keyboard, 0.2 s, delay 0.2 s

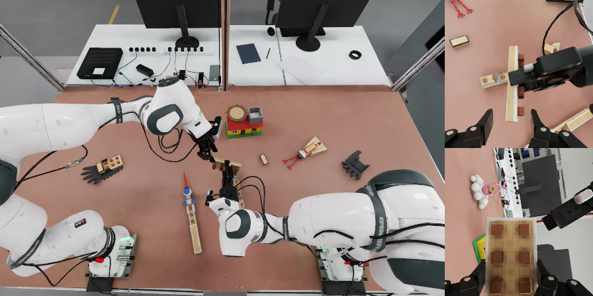R 9 799 304, -8 22 97, 16 -96 23, 64. L -43 736 330, 35 89 -28, -18 -23 -96, 51. Camera 1046, -1 90 44, 100 1 0

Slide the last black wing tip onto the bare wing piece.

R> x40
